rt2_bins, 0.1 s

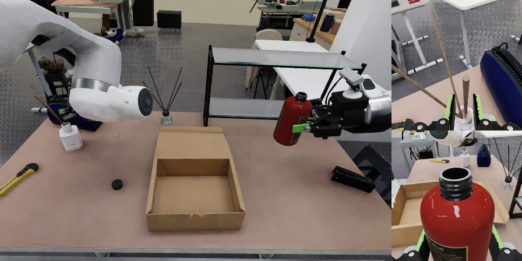R 421 -261 221, 8 96 -26, 100 -8 0, 70. L 525 416 156, 38 86 -35, 89 -44 -11, 25. Camera -54 20 554, 78 -3 -62, 0 -100 4

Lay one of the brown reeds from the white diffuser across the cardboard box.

0 128 128 128 128 128 128 169 128 128 128 128 128 128 254
